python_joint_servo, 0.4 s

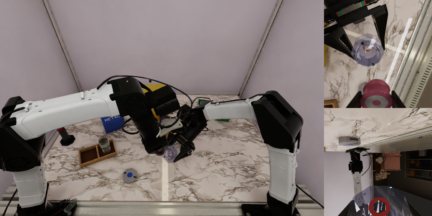R joints 42 116 79 -51 -68 93, 174 -39 120, -61 70 -38, -76 -65 2, 61. L joints -70 111 114 -77 2 0, 141 4 209, 8 -28 -96, -94 -34 3, 37. Camera -163 4 643, 76 -1 -65, 0 -100 2
right.servo_j([0.738, 2.027, 1.374, -0.899, -1.180, 1.620])
right.gripper.move(0.061)
left.servo_j([-1.223, 1.931, 1.993, -1.346, 0.040, 0.006])
left.gripper.move(0.037)

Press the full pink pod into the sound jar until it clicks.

right.servo_j([0.743, 2.015, 1.333, -0.940, -1.230, 1.642])
right.gripper.move(0.020)
left.servo_j([-1.238, 1.957, 1.979, -1.258, 0.012, -0.088])
left.gripper.move(0.000)
